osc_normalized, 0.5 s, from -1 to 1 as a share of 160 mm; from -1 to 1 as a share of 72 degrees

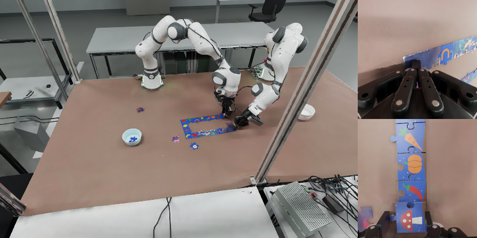R 458 -21 23, 2 -4 -100, -100 -7 -2, 53. L 587 6 16, 1 -57 -82, 1 -82 57, 0. Camera 1492 -486 987, -73 9 -68, 12 99 0

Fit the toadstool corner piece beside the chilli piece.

[0.000, 0.005, 0.002, 0.003, 0.001, -0.001, 0.02, 0.002, 0.000, 0.000, 0.000, 0.000, 0.000, 1.00]
